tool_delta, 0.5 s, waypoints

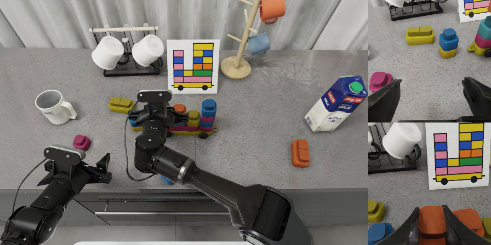R -59 533 410, 5 42 91, 100 0 -5, 25. L -234 569 265, 16 47 87, 98 2 -19, 64. Camera 697, 1 84 55, 100 -1 0

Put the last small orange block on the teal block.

R492500521501500500475 L500500499500499501501
